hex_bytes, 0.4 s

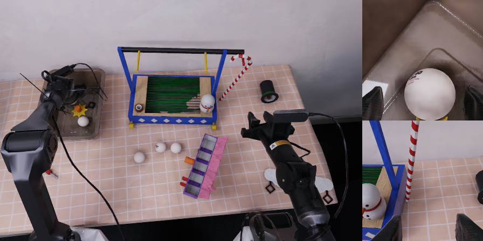R 240 615 311, -10 47 88, 100 5 8, 39. L -427 822 481, -28 91 30, 75 1 66, 64. Camera 856, 2 90 43, 100 -2 0

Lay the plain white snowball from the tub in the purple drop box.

8008008008008008009978007FC80A8187F78017E4
